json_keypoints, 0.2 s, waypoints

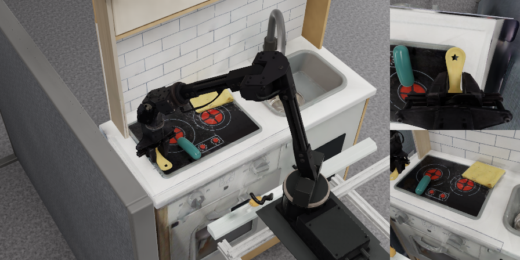R 267 198 117, 0 -1 -100, -12 99 -1, 19. Camera -501 575 1108, 58 -36 -73, -53 -85 0
{"arm": {"points": [266.7, 199.2, 236.6, 269.1, 178.4, 116.8, 264.5, 217.3, 116.4]}}

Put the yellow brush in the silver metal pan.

{"arm": {"points": [263.5, 153.6, 243.6, 266.5, 140.9, 123.7, 263.5, 165.4, 123.6]}}
